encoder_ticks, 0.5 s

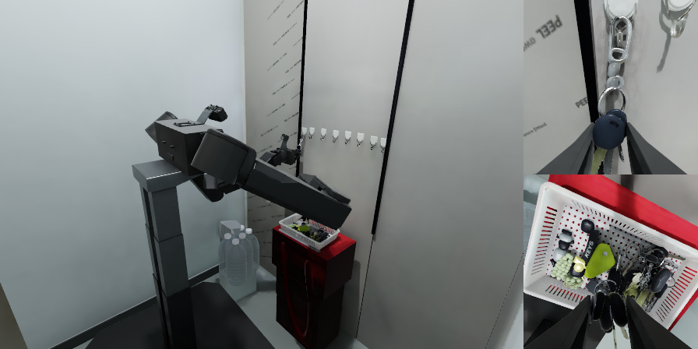R joints -57 22 79 -84 -64 -33 75, 598 -70 303, 14 8 -99, 46 -89 0, 34. L joints 35 -11 -36 93 9 39 -34, 713 130 519, 100 6 -3, 6 -100 -1, 31. Torso joints 140. Base. Camera -205 -789 878, 57 75 -34, 79 -61 0
1394,2295,2944,1091,1324,1668,2902,34,2442,1918,1636,3111,2151,2487,1666,31,140,0,0,2048

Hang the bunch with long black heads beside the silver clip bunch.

1389,2301,2946,1084,1322,1668,2898,0,2442,1918,1636,3111,2151,2487,1666,0,140,0,0,2048
